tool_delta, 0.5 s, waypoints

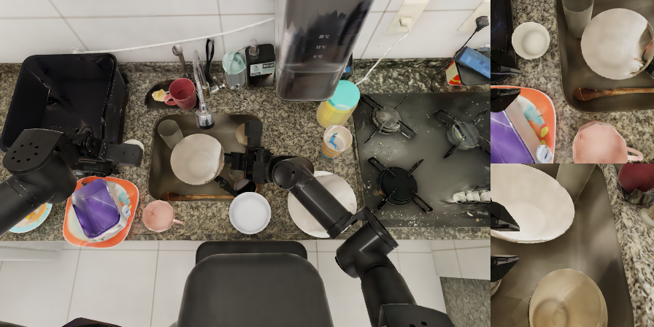R -76 956 356, -52 75 41, 85 49 17, 29. L -384 778 262, 0 100 6, -12 6 -99, 17. Camera 1048, -2 94 33, 100 2 0

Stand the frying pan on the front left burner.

R498499536500500500501 L499500500500500500502
